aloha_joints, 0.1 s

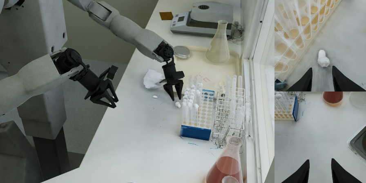R joints 15 -38 4 139 -78 -54 -60, 441 -259 243, 71 -1 -70, -1 -100 0, 33. L joints 25 34 -44 -82 18 30 34, 631 86 30, 36 -61 -70, -86 -51 1, 31. Torso joints -133. Base. Camera 718 -1150 994, -17 78 -60, 98 21 0
[0.434, 0.585, -0.761, -1.423, 0.306, 0.522, 0.599, 0.34, 0.267, -0.661, 0.070, 2.425, -1.365, -0.949, -1.039, 0.37, -0.133, 0.000, 0.000, 0.000]

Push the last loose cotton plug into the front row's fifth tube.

[0.441, 0.573, -0.765, -1.403, 0.306, 0.522, 0.596, 0.35, 0.267, -0.661, 0.070, 2.425, -1.365, -0.949, -1.039, 0.38, -0.133, 0.000, 0.000, 0.000]
